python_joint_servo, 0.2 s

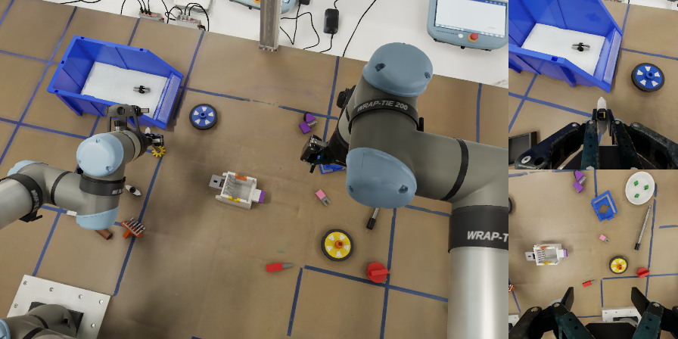R joints 89 -87 88 -84 -89 3, 483 -238 325, -14 1 -99, -7 -100 0, 87. L joints -94 -102 -128 -12 99 -15, 549 247 125, 48 12 -87, 25 -97 0, 18. Camera 256 -122 972, 30 7 -95, 22 -98 0
right.servo_j([1.559, -1.512, 1.540, -1.472, -1.555, 0.060])
right.gripper.move(0.087)
left.servo_j([-1.635, -1.779, -2.228, -0.204, 1.735, -0.267])
left.gripper.move(0.018)

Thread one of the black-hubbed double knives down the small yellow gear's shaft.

left.servo_j([-1.635, -1.788, -2.230, -0.196, 1.734, -0.266])
left.gripper.move(0.000)
